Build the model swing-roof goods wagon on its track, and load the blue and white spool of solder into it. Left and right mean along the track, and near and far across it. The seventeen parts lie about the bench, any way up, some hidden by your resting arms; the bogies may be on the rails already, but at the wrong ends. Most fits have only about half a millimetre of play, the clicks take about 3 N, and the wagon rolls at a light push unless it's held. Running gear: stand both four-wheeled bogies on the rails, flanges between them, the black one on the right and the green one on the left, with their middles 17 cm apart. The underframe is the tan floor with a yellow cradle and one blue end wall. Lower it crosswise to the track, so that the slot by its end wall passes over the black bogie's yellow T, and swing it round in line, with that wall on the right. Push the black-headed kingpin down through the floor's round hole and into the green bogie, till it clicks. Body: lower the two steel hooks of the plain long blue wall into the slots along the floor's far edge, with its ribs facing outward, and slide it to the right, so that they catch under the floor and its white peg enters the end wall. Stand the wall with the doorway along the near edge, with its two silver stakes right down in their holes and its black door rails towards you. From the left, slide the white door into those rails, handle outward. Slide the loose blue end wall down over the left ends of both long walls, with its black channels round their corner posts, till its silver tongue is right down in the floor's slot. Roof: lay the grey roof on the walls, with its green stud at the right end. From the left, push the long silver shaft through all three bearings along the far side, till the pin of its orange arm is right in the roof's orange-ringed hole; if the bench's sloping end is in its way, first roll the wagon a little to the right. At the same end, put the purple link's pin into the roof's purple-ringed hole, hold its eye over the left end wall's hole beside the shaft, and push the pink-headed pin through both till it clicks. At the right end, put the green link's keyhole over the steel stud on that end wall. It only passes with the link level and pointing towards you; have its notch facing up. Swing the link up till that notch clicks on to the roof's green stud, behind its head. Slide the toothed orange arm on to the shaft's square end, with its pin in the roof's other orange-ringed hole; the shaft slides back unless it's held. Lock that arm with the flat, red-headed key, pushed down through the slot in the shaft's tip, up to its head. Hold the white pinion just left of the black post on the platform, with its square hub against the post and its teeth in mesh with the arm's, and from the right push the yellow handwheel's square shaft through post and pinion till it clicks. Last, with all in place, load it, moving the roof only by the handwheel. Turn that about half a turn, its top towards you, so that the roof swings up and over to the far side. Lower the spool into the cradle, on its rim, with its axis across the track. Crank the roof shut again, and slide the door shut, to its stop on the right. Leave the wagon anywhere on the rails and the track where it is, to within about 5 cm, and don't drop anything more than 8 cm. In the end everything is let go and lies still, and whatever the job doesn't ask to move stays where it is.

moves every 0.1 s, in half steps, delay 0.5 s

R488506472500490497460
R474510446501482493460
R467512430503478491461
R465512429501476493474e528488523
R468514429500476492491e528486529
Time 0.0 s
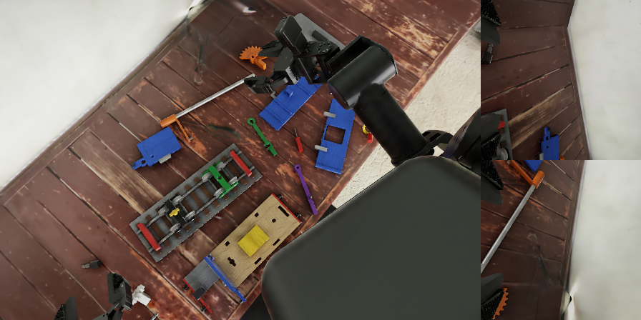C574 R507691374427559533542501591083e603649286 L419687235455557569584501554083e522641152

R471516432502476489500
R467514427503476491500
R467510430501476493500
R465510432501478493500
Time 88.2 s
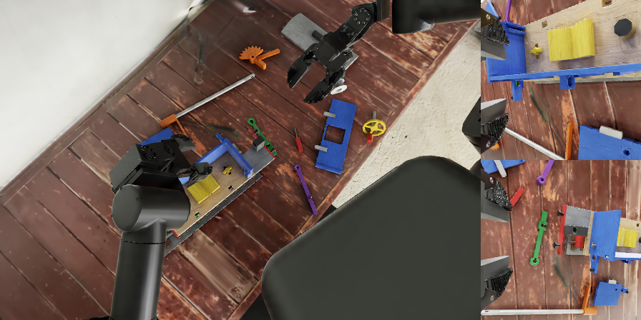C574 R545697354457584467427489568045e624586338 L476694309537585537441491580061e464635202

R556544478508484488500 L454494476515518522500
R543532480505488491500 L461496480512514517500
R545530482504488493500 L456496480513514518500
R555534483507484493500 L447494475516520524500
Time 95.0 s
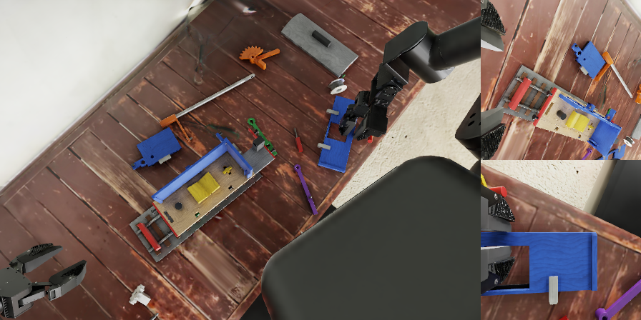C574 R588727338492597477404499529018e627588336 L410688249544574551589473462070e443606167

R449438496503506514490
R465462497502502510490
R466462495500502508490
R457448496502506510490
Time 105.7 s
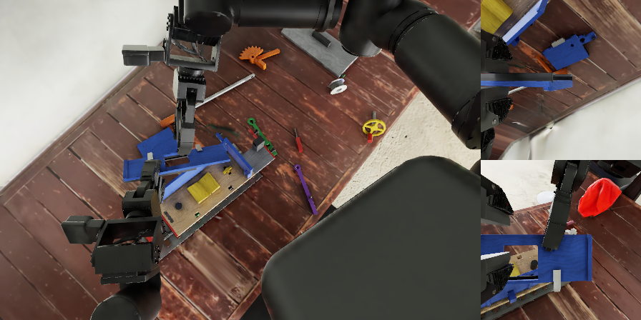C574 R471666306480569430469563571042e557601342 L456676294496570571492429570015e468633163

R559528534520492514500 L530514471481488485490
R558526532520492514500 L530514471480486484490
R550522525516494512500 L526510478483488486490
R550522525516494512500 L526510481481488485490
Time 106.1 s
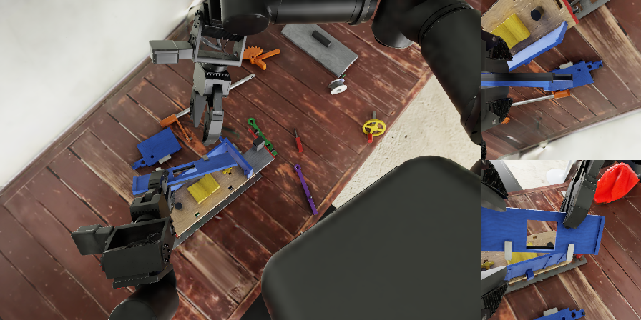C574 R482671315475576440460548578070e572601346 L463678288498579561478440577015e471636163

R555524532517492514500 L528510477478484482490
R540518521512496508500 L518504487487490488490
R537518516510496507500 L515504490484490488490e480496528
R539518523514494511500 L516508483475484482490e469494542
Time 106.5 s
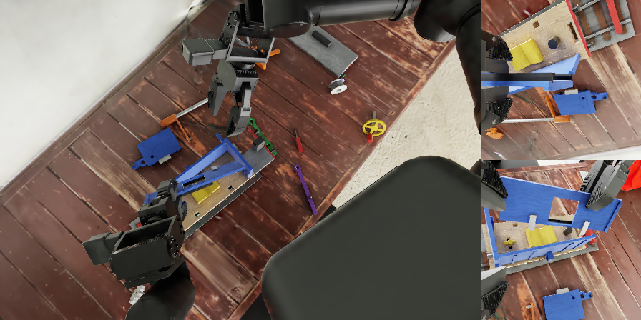C574 R493676323469581450452532582070e588599347 L468681282501587550465454581015e474639166

R550524531516496509500 L517506485474482481490
R545522523513494510500 L514506488474482481490
R540518519512494508500 L502512489474486484490
R537518519512496508500 L498518493477486487490
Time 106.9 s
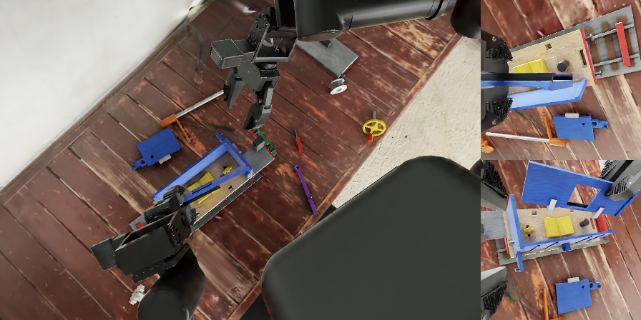C574 R500679328464583458446519582070e601596346 L472683278507592538452470583015e473640172

R533516517510498507500 L497524494486492492490
R529514513509498505500 L499522499494498497490
R519508507504498504500 L500518497e482484502
R516506504503498503500 L503516497e479480502
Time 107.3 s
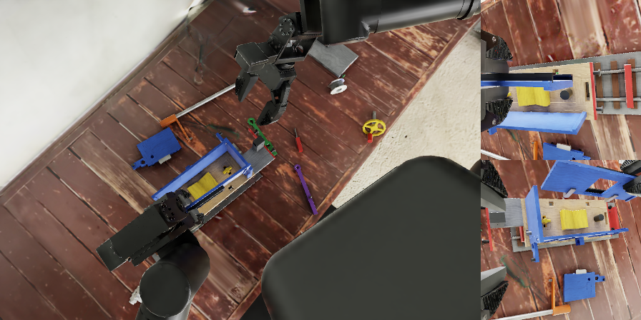C574 R509683335459585466443505582070e610592344 L476685275518596522439493579015e463635181

R514506508504498501500 L496514496
R516508509504500501500 L496516496
R510506507 L497514494
R511506505503500503500 L500510494e480480501
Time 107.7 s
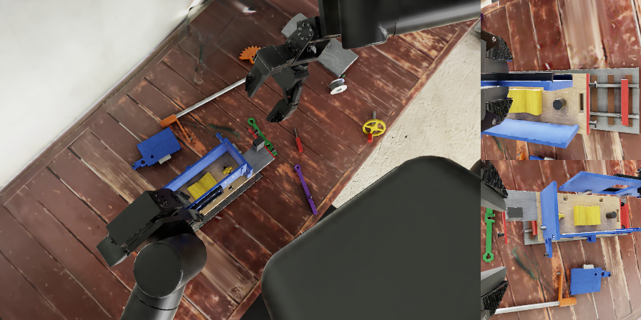C574 R514685338456585470441498581070e615589343 L477689275521596517436500577015e458632185

R512506508504498504500 L498508496e475474504
R517508508 L494504495
R513506507503500500500 L496504496
R507504504 L498504496
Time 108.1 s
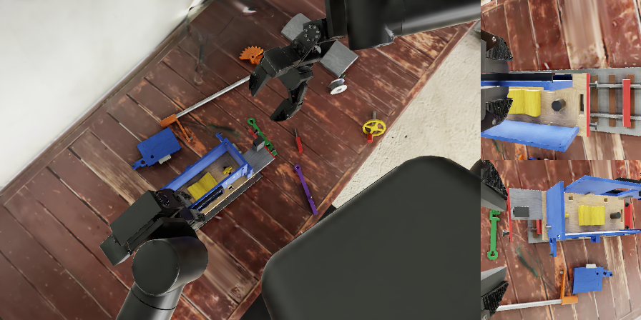C574 R516686340455585472441495580070e617588342 L476691275520596517436500577015e456630186

L497504497
L497504497
L498504496
hold
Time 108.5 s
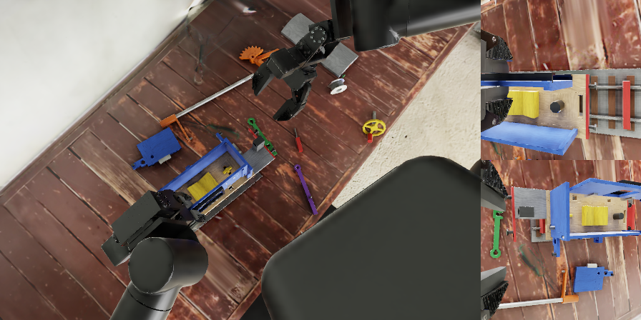C574 R518687341453585474440491580070e619587341 L476692275520596517436500577015e454628186

Le494492500
Le493492502
hold
hold
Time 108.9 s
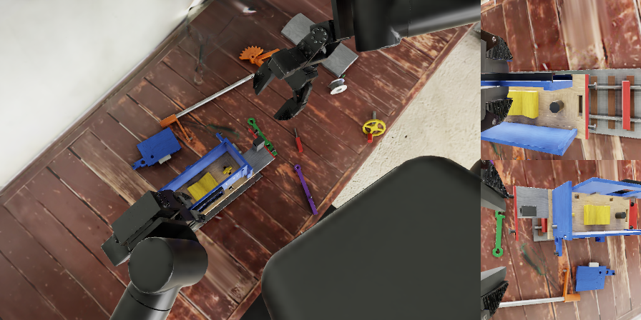C574 R518687341453585474440491579070e619587341 L476692274520596517436500577015e454627186

hold
hold
L503500503
L506502505
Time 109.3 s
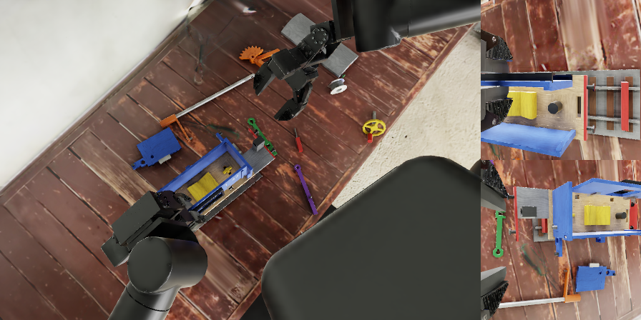C574 R518687341453585474440491580070e619587341 L476693274520597516436500577015e453627186

L509504508
L509504508501500499490
L503508506
L501512501
L501512501e497496500
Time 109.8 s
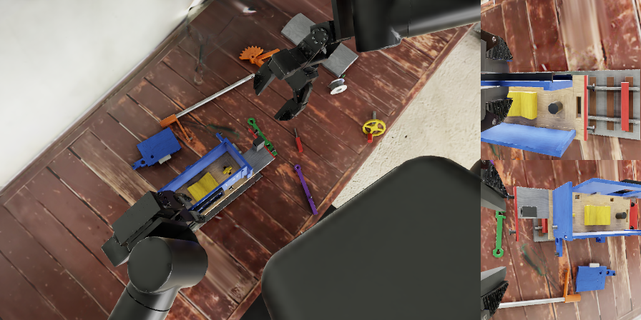C574 R518687341453585474440491580070e619587341 L477693274520597516436501577015e453627186

L501510501e496496502
L500510500
L500510500
L501514499
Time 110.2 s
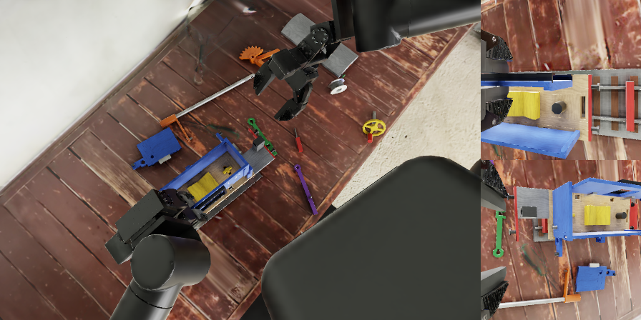C574 R518687341453585474440491580070e619587341 L477694275521596517436500577015e454627187

L501516499
L501518499
L503514500
L503514500
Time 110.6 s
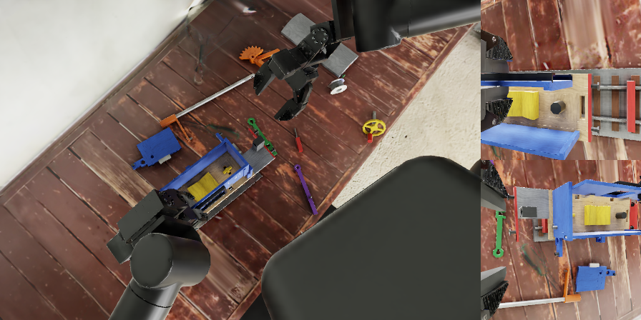C574 R518687341453585474440491580070e619587341 L477695276521596517436500577015e454627187

L501516501
L501518501
L501512501
L503512500
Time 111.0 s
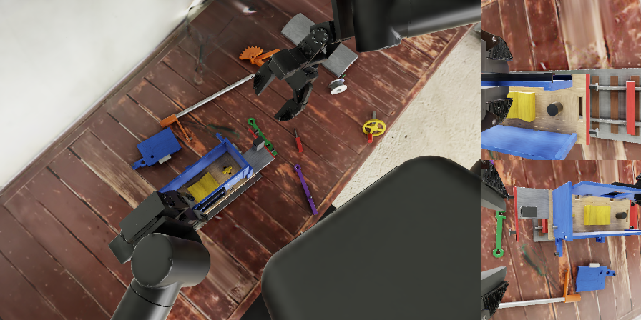C574 R518687341453585474440491580070e619587341 L477698275521596517436500577015e454628187

L501514501
L503514500
L501512501
L501514501
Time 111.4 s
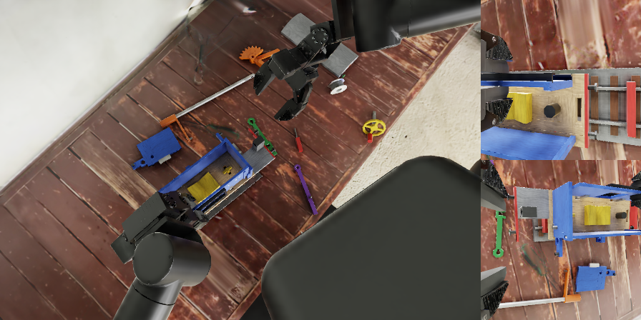C574 R518687341453585474440491580070e619587341 L477701275521596517436500577015e455629186

L500514500
L500512500e511512497
L501512501e511512497
L501510501
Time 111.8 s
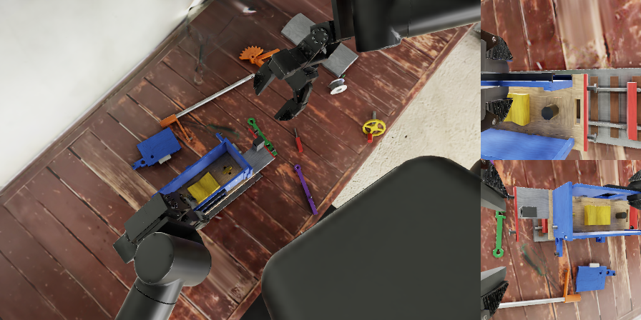C574 R518687341453585474440491580070e619587341 L478703275521596517436500577015e456630186

hold
hold
hold
L500502500500500500518
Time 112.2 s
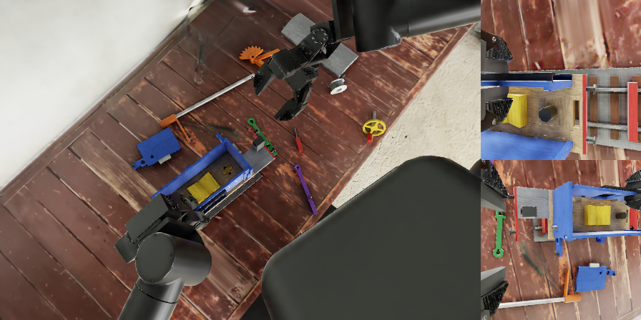C574 R518687341453585474440491580070e619587341 L478705275521596517436500577015e457631186

L500500500500500500518
L500500500500500500516
L500500500500500500507
hold
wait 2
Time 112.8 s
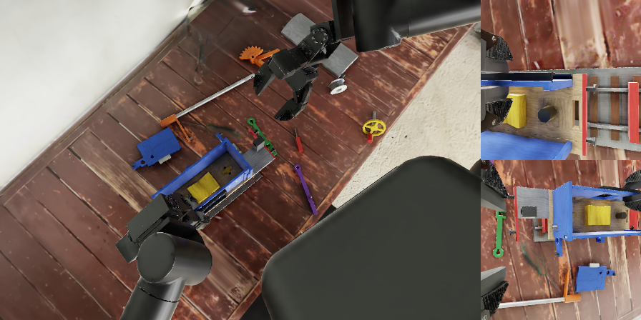C574 R518687341453585474440491580070e619587341 L477706276521596517436500577025e458631186

L494466495
L488434489
L478438468501512501500
L474462446501524501500
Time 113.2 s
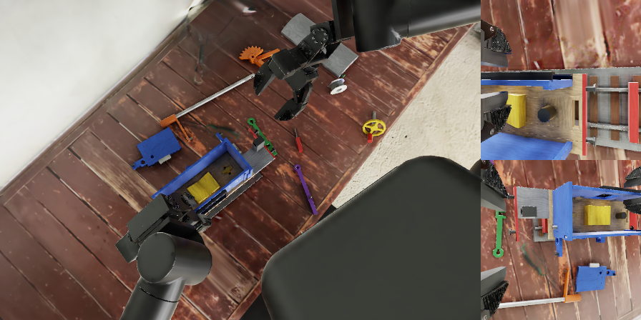C574 R518687341453585474440491580070e619587341 L477706276521596517436500577032e457630185

L478482444500520500500
L481490447501520501500
L484496435500528500500
L484500435499524501500
L482498437499524501500
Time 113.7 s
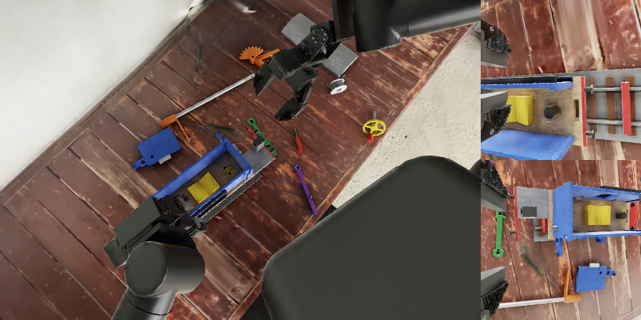C574 R518687341453585474440491580070e619587341 L475696269523596515443501582032e453626180

L487498432500530500500
L484500441499524501500
L483500440499524501500
L484500433500530500500
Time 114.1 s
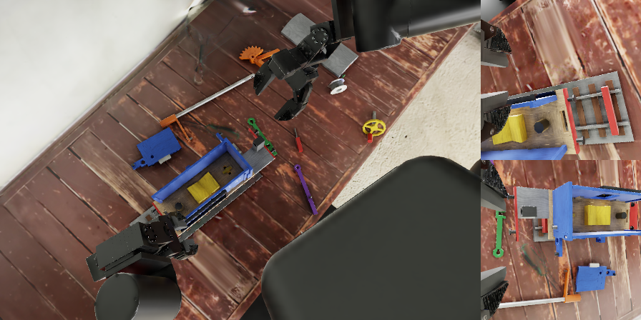C574 R518687341453585474440491580070e619587341 L471695257525596511457500590032e450618168

L480502440499522501500
L481502441499524501500
L482500434500530500500
L480502445499522501500
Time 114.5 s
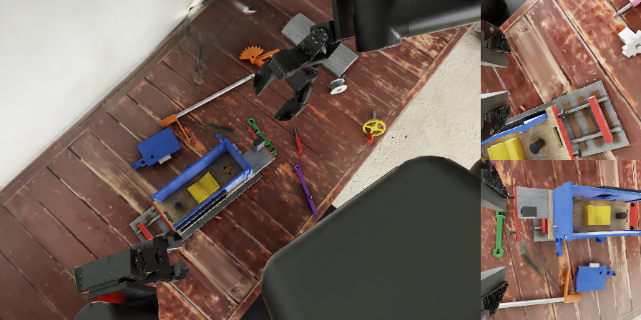C574 R518687341453585474440491580070e619587341 L470694245527596507477500597032e449610158

L481500447499524501500e509480476
L482500437499532501500
L481502447499522501500
L483500448499522501500
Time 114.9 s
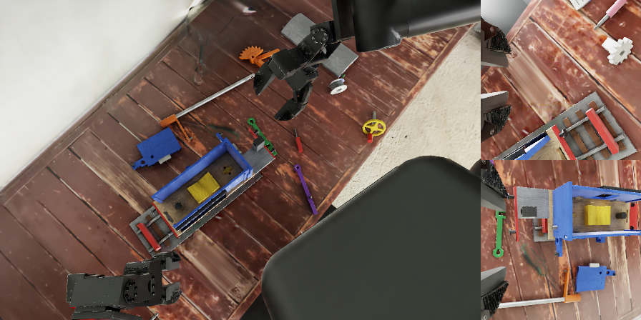C574 R518687341453585474440491580070e619587341 L467694232528596501497500600032e450603151

L482500437501532501500
L483500451500522503500
L484506452499522501500
L484510441500534500500
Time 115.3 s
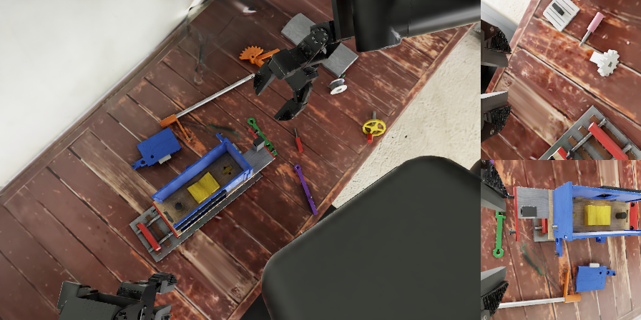C574 R518687341453585474440491580070e619587341 L464695222527596496515500599032e451598147

L479526431499538501500
L480536437499536501500
L490526464499520501500
L493530472499516501500
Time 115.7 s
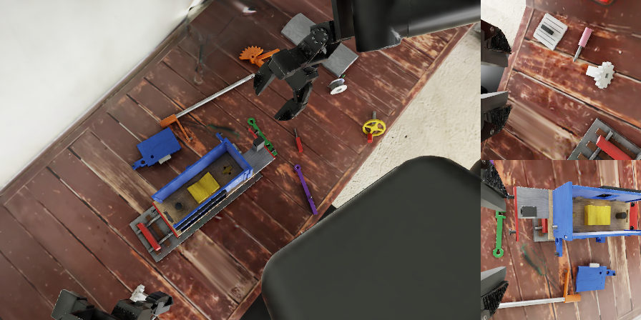C574 R518687341453585474440491580070e619587341 L462695212526596492534499594032e452594144

L495542468500524500500
L496548463497524500500
L495546470497520500500
L496542475499518499500
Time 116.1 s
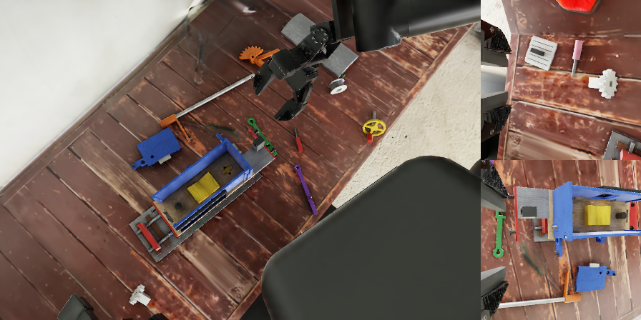C574 R518687341453585474440491580070e619587341 L458700200522597486555500584032e452595144

L495540476499516499500
L498536479500514500500
L498530482500512500500
L500518486499508499500
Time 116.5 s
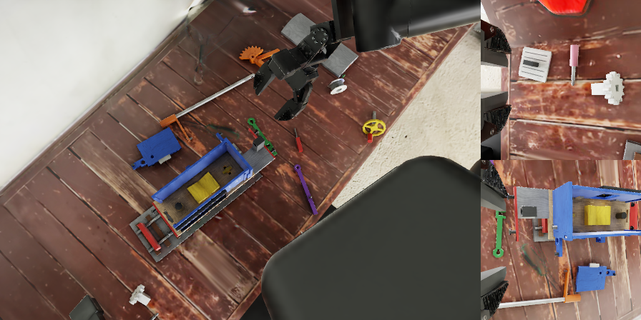C574 R518687341453585474440491580070e619587341 L457709195519597482567500574032e451598146

L498514490500506500500
L500516492500506500500
L500516489499506501500
L500514492499506501500
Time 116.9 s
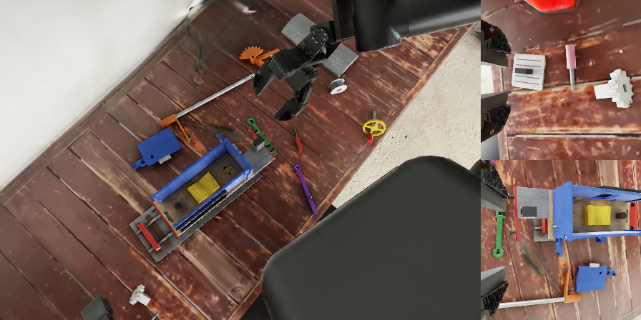C574 R518687341453585474440491580070e619587341 L456716191517597481575500567032e451601148

L500512492500506500500
L500514492499506499500
L500512492
L501506496
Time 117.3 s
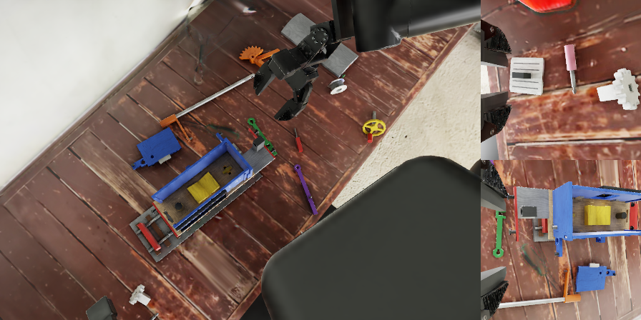C574 R518687341453585474440491580070e619587341 L456719189516597480577500563032e451603149

hold
hold
hold
L504518493500502500500
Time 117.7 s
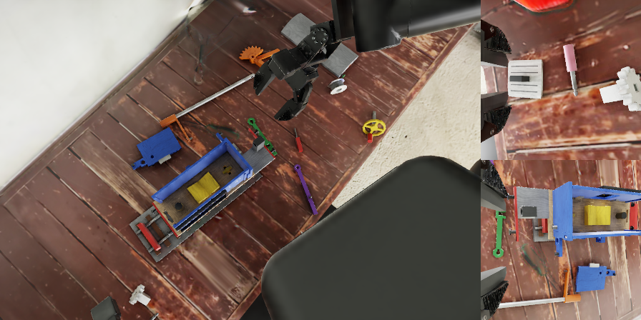C574 R518687341453585474440491580070e619587341 L456722188516596479579501561032e451604149

L504532490
L508534491
L507528493501500499500
L504518496
L503514494
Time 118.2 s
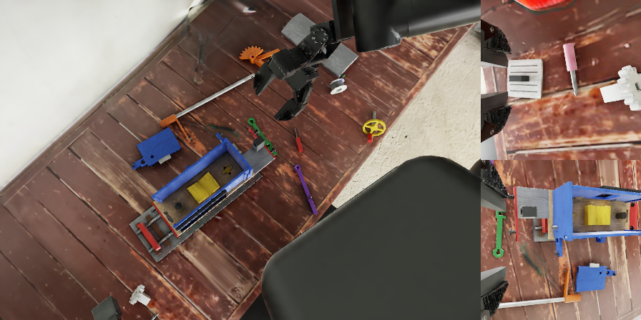C574 R518687341453585474440491580070e619587341 L455723187515597479580501560032e452605150

L501514499
L504514496
L503514497
L504516498
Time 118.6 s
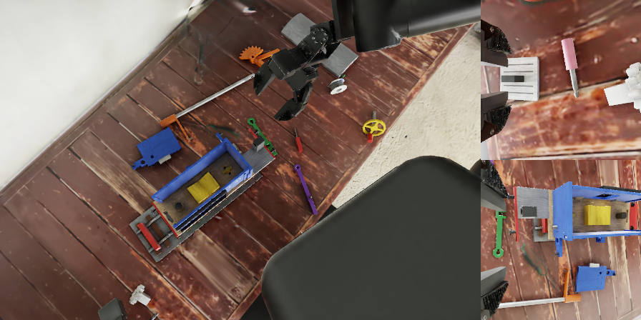C574 R518688341453585474440491580070e619587341 L457729186516596479580500560032e452607151

L504514498
L504508498500502500468
L501502499500502500468
L501500501500500500477
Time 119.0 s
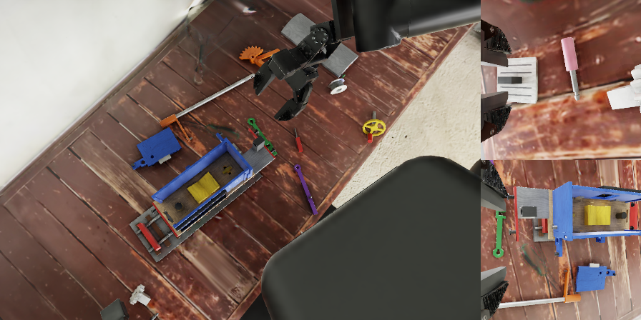C574 R518688341453585474440491580070e619587341 L457731185516597479580500560032e452608151

L501500501500500500491
L501500501500500500491
L501500501500500500491
L500468508503500503491
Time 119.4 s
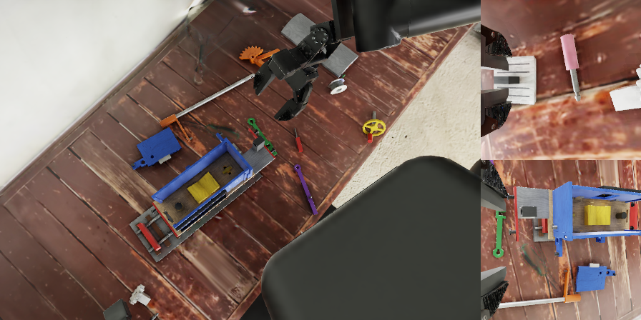C574 R518688341453585474440491580070e619587341 L457733185516597479580500559010e453609151

L500436514506500503491
L496442540514500511491
L492464564523498519491
L504480551517500514491
L504484545517500514491
L499484562523500519491
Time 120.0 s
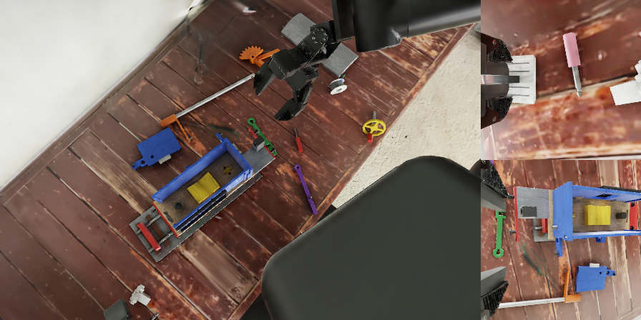C574 R518688341453585474440491580070e619587341 L458727186515597481580499560010e453606149

L503486547517500514491
L504488545519500515491
L500484558525498520491
L508488538516500512491
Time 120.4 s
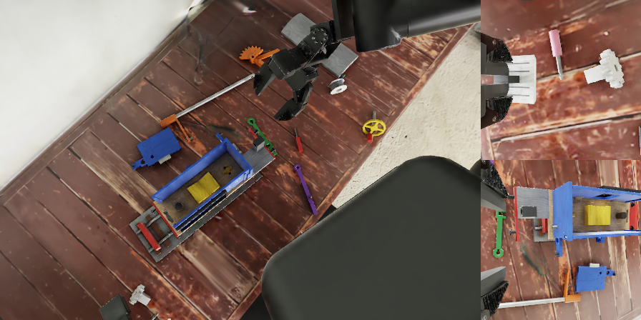C574 R518688341453585474440491580070e619587341 L457722198504600495580500560010e453600144

L508490538516500512491
L499486554525498520491
L508484562529500522491
L510486556528500520491
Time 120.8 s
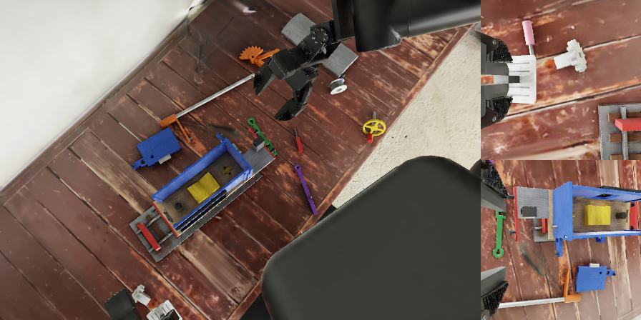C574 R518688341453585474440491580070e619587341 L457719210490599512579501561010e455599142

L512488555528500520491
L512488552528500520491
L510490548528498520491
L506492544528498520491e531546496
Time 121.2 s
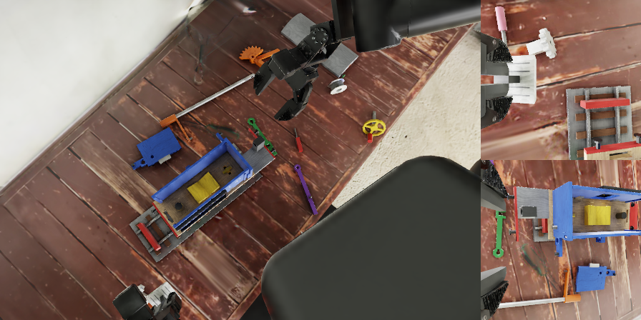C574 R518688341453585474440491580070e619587341 L456716221477593527579502562010e457600141

L507494539528500520491e537548496
L504494534529498522491
L502496530528498523491
L505498527526498522491
